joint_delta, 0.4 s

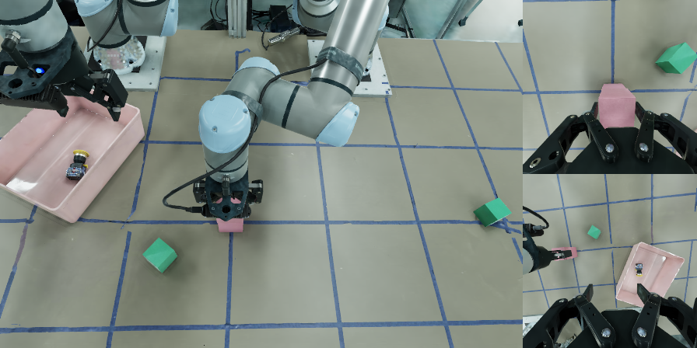R joints 90 -91 91 -89 -90 4, 482 -241 323, -4 1 -100, -8 -100 0, 87. L joints -113 -120 -89 -61 90 -23, 549 -6 96, 0 0 -100, 0 -100 0, 74. Camera 865 17 797, -49 6 -87, 2 100 6

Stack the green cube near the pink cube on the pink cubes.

R500500500500500500501 L512546524433496428514
